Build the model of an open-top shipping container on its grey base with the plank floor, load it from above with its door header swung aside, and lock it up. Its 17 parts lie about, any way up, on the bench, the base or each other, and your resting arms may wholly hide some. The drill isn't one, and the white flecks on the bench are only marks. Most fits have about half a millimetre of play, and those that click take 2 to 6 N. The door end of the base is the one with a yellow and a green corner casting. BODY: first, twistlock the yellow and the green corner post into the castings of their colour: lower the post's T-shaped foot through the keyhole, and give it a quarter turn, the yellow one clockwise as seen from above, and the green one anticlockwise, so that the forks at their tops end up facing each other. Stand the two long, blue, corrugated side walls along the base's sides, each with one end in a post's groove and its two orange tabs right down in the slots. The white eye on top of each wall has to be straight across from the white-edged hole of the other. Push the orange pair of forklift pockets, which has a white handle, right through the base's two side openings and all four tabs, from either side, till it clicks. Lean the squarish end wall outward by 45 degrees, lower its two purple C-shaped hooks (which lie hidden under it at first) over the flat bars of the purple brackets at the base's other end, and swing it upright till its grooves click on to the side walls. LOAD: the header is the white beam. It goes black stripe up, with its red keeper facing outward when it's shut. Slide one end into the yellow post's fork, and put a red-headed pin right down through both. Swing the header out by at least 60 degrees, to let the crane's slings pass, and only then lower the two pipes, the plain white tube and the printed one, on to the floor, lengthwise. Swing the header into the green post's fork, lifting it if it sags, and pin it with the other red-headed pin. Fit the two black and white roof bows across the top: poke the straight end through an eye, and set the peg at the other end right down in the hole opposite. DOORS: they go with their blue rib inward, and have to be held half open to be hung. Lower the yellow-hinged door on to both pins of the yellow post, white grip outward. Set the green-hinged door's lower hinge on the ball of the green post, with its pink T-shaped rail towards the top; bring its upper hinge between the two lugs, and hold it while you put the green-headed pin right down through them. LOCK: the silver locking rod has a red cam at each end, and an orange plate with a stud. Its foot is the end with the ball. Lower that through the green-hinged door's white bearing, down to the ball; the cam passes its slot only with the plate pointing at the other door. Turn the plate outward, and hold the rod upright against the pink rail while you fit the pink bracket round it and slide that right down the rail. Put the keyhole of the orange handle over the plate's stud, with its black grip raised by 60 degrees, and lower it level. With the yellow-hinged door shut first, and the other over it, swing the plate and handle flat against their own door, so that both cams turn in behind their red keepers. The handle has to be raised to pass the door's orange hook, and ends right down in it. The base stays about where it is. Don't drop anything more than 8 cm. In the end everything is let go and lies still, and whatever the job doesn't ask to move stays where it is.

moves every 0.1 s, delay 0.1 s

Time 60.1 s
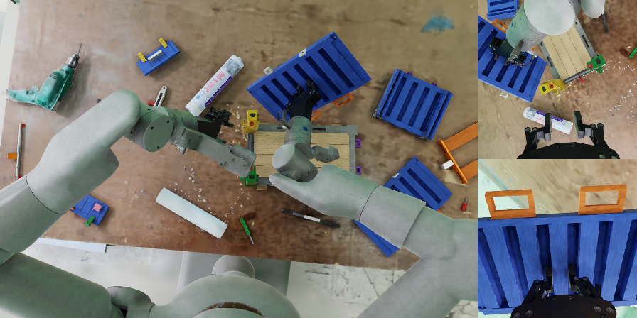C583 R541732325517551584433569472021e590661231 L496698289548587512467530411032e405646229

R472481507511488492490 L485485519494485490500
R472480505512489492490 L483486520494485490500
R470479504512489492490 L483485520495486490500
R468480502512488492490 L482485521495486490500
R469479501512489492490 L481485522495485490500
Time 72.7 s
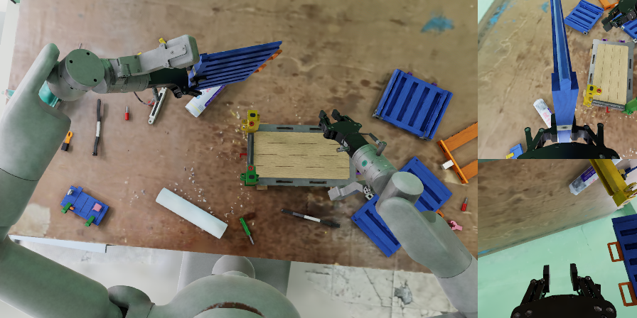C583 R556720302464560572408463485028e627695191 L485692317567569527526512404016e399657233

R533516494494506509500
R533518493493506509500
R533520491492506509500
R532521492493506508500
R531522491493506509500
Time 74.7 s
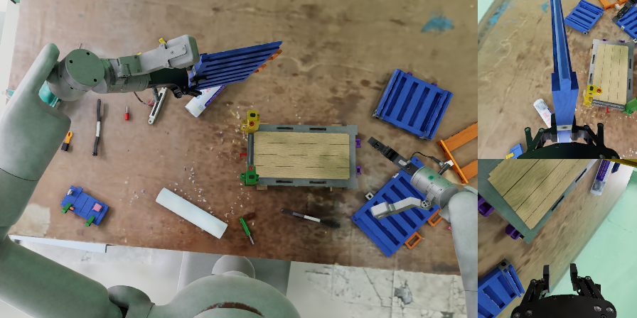C583 R590749291449560562437425521028e629694171 L485692317567569527526512404016e399657233

R501505499
R502504499
R502502500
R502502500
R501502500
R501502500
hold
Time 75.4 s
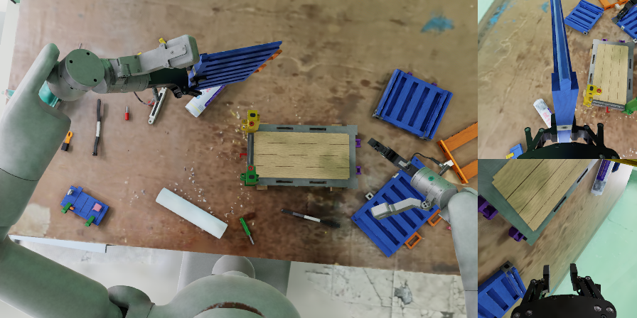C583 R591750290449559562438425521028e629694171 L485692317567569527526512404016e399657233

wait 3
L500500501e501500501
L499501504502500502490e501499501
L497502510505500503490e502499502
L496502515507499504490e503499503
L494504521509498506490e504499504
L494504525511498508490e506499505
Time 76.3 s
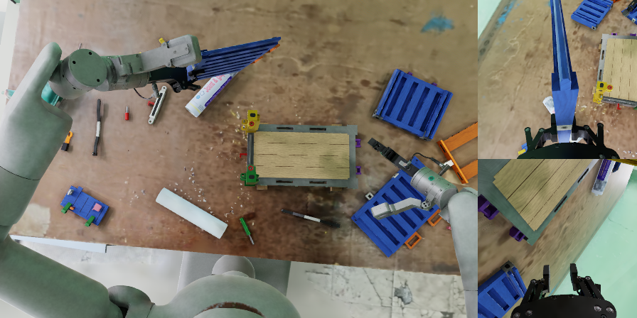C583 R591750290449559562438425521028e629694171 L483692322562570535527524407016e400656234

L494501528513499509490e507499506
L494498531516499510490e507498506
L493496534518500510490e508498506
L495492535519501511490e509498507
L495490538520500513490e510499509
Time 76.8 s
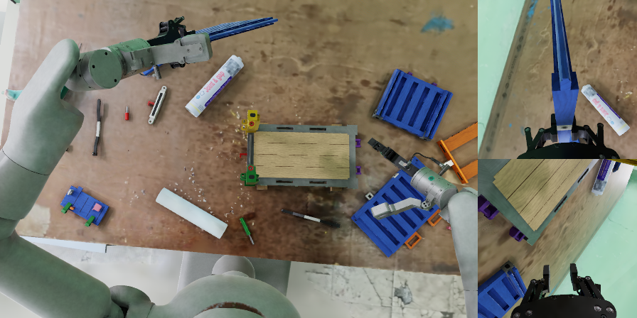C583 R591750290449559562438425521028e629694171 L479690339548567557520555419016e404655237

L499484537522501513490e511499509
L504479536524503513490e511499509
L508475534525505514490e512499509
L513473530525507514490e513499510
L519470527526508514490e514499510
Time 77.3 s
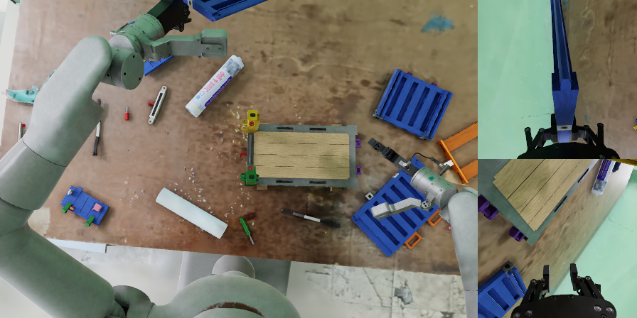C583 R591750290449559562438425521028e629694171 L481678357538547580497587451016e409655241

L525468522526509515490e515500510
L533468515526511515490e515500510
L539469509526513515490e515501510
L545473503526515515490e516501510
L551477496525517516490e517501510
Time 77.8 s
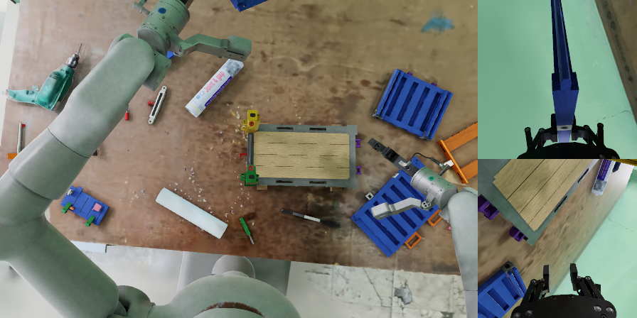C583 R591750290449559562438425521028e629694171 L498661364547517587465594501016e417654246

L554484489523518516490e517502510
L557491482522519516490e517503510
L558498476521520517490e517503510
L558507471519521517490e518504509
L556514467517522517490e518504509
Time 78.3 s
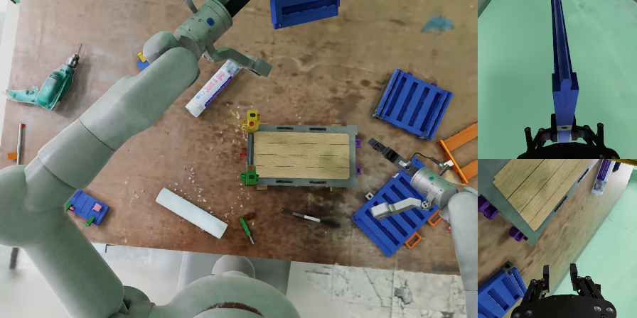C583 R591750290449559562438425521028e629694171 L527656354573504568448569551016e425655250

L553523464516522518490e518505509
L548530463514521519490e518505508
L543537462512521519490e518505508
L537541461511521519490e518506507
L530545463509520519490e517506507
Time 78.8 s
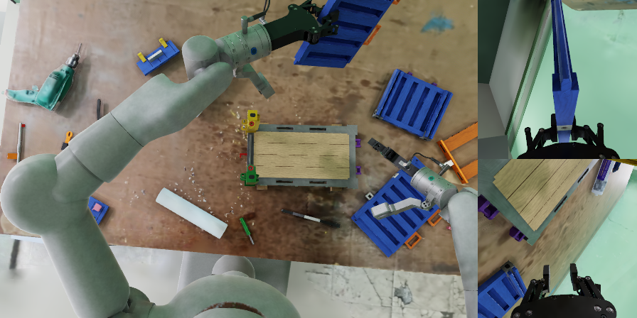C583 R591750290449559562438425521028e629694171 L551673334590520538457533584016e434658254

L524548465507519519490e517507506
L517549467506517519490e517507506
L511549470505516519490e516507505
L506548473504515518490e516507505
L502546476503513518490e516507504
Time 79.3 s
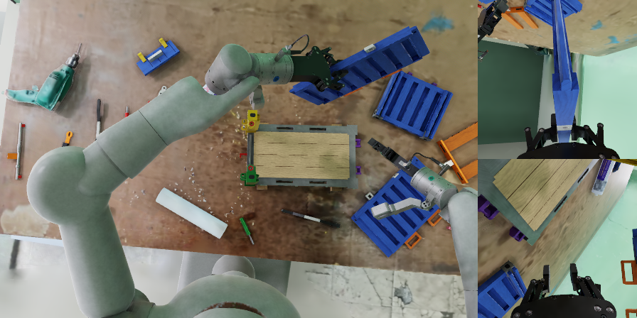C583 R591750290449559562438425521028e629694171 L558698318586550513478511597016e442660257

L498544479503512518490e515507504
L496540482502510516490e515507503
L494537485501509515490e513506503
L491534487501508515490e513506502
L491530490501506514490e512506502
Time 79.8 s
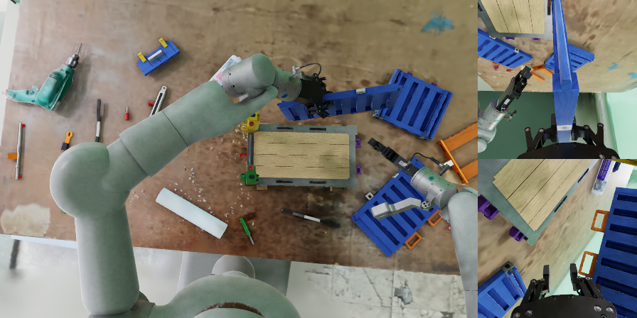C583 R591750290449559562438425521028e629694171 L555718309568574502494503600016e449663258

L491527492501505513490e510506502
L491523493501504511490e509506502
L492519494501503509490e507505501
L493516495500503508490e507504501
L494514495500503507490e507504501
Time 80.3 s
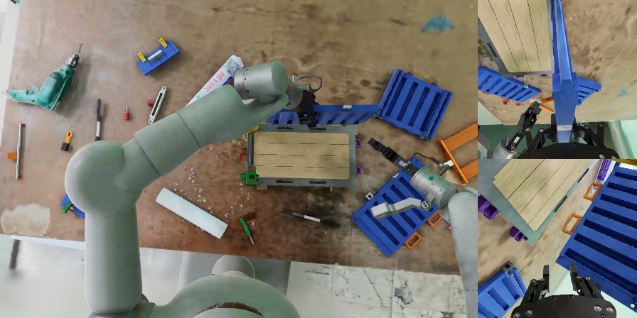C583 R591750290449559562438425521028e629694171 L550729306552586499501501600016e454665259

L495511497500502505490e505503501
L497508498500501504490e503502500
L498505499e502502500
L499503499e500501500
hold
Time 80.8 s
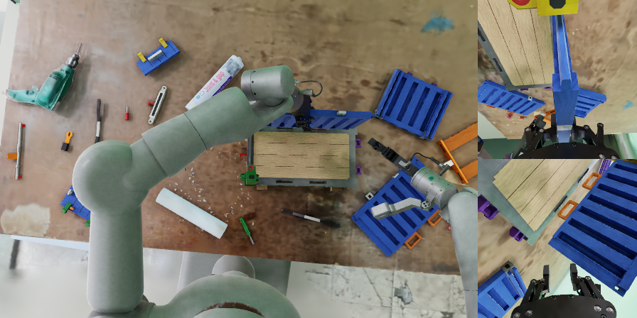C583 R591750290449559562438425521028e629694171 L548732305546589499503500600016e455666259

hold
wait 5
L502501500499499498490
L503502500499499496490
L500501499499500497490
L496500499
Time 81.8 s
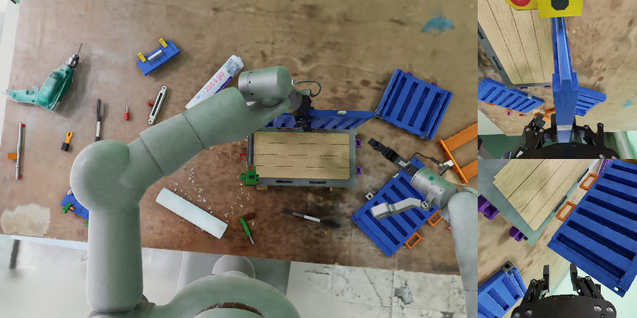C583 R591750290449559562438425521028e629694171 L548733305549587498502501600016e454667260

L496499499
L495500499
L494500500
L494499501
L497502500
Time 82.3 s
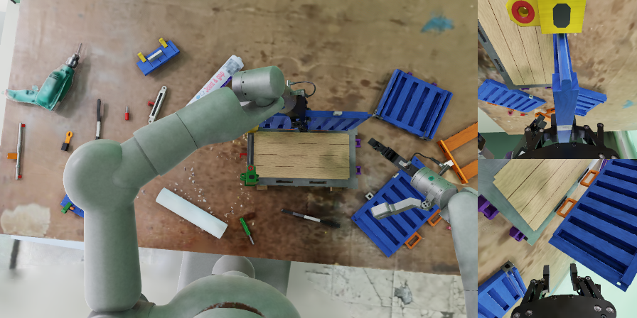C583 R591750290449559562438425521028e629694171 L546733305550587498502502600016e451668260

L499505500e495506502
L499506500e496507503
L500506499
L501506499
L501506499
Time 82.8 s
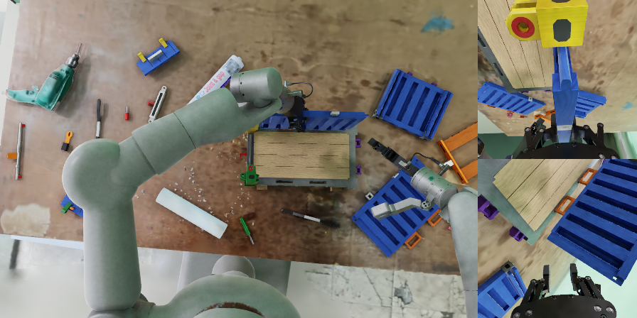C583 R591750290449559562438425521028e629694171 L545736305549587498502501600016e450670261

L501506499
L501507498
L500507498
L500507498
L500507499
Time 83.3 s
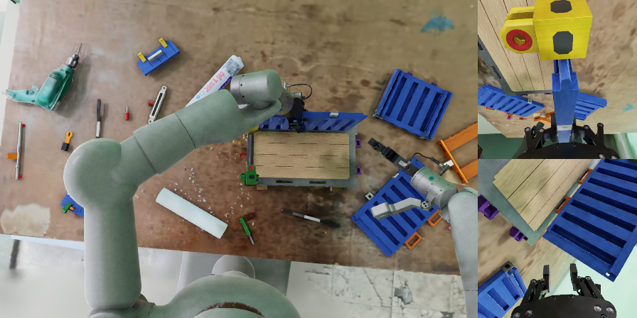C583 R591750290449559562438425521028e629694171 L546739305550587498502501600016e450671261

L500507499
L500507499
L500508498
L500508498
L500505499
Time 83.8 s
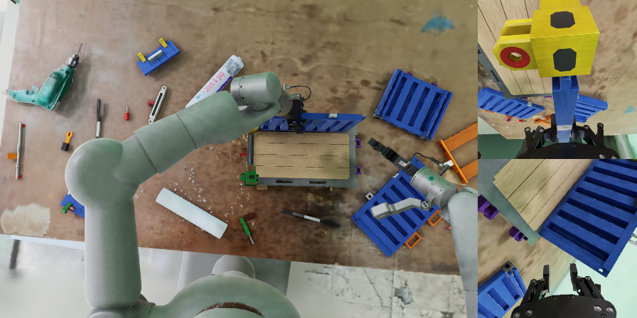C583 R591750290449559562438425521028e629694171 L546742305550587498502501600016e450673262

L500502499
L500502499
L500502498
L500502498
L500502499
L500502499
L500502499
R506502494495506501500 L500501498
R512505488491512502500 L500500498
R517505486491515501500 L500500498500500500516
R519504487491516501500 L500500498500500500516
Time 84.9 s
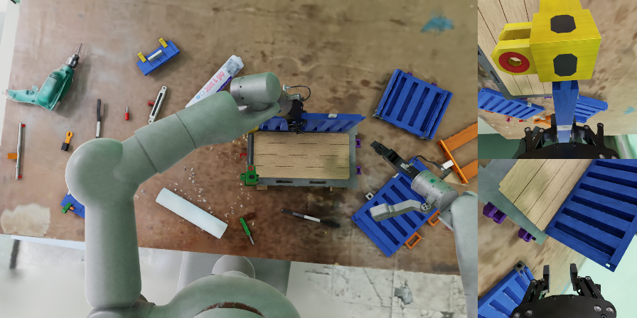C583 R595752287457565563443426537028e628692168 L546742305550587498502501600017e449673262

R519504488490515501500 L500500499500500500514
R520504490491515501500 L499498502
R520503491492516502500 L498496502
R520504491491516502500 L497493501
R520505490491515501500 L495489501
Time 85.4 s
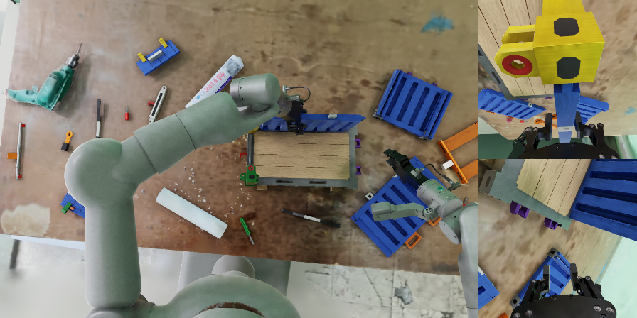C583 R605755282472575560460434564028e628690163 L545742305550587498502501600030e449672262

R519504491491515501500 L494486500
R519505490491516502500 L492482501
R518504490492516503500 L490479500
R517505488492515502500 L494486501
R517506487491515502500 L498494501
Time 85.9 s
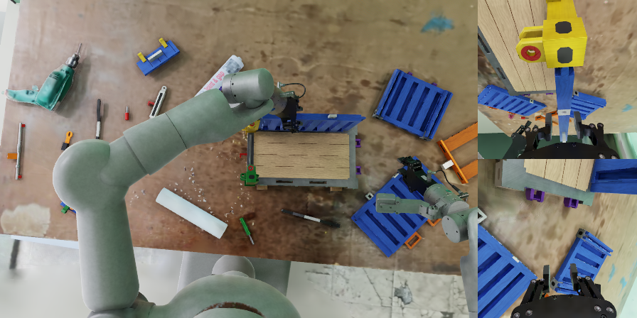C583 R614759276485584553483445582028e628689162 L541735305550587498501501600030e446669261

R516506487491515503500
R516506487492516503500
R515506486492516503500
R514506484491515503500
R514506483491515503500
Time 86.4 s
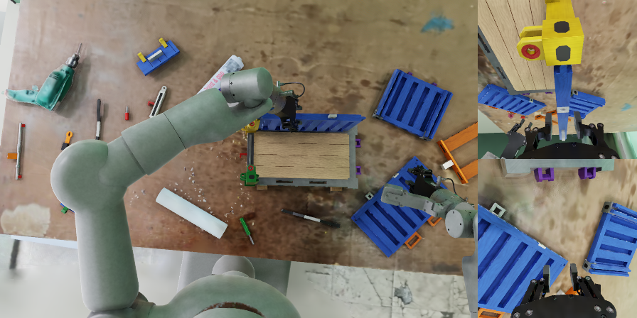C583 R622764268494591541510460591028e627689162 L541735305550587498502501600030e445669261

R512506483492516503500
R511506482491516502500
R511506481491515502500
R509506482491515503500
R508506481491516503500
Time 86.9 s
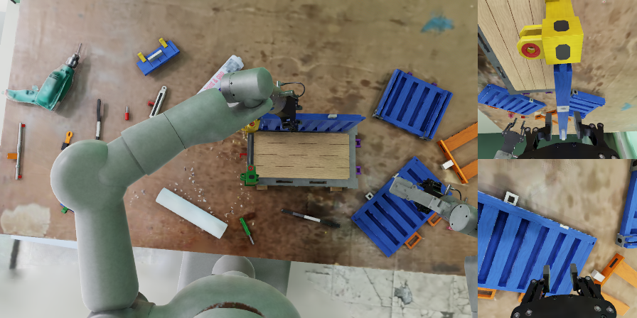C583 R628767259499597526538476590028e627689162 L541735305550587498502501600030e445669261

R507506480491516503500
R507505479491515502500
R506505480492514502500
R505504483494512501500
R504503486494510501500
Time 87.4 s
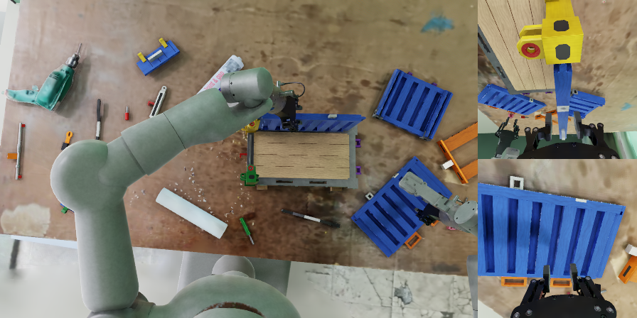C583 R631770249501599512560490579028e628689162 L541735305550587498502501600030e445669261

R502502491496506501500
R502501494498504500500
R501501492497505500500
R501501491497505501500
R502501493498504501500
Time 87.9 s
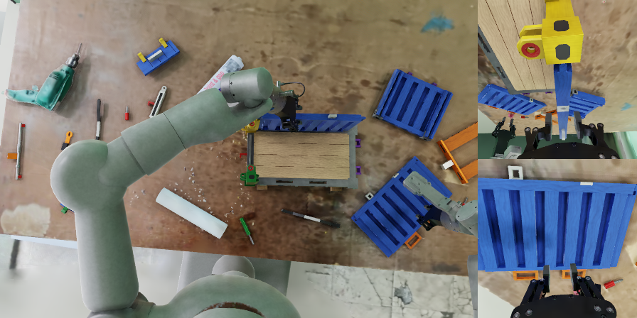C583 R632771245501600506568495573028e628689162 L541735305550587498502501600030e445669261

R502501493497505500500
R502501492497505500500
R501501494498504500500
R501501496
R501500497
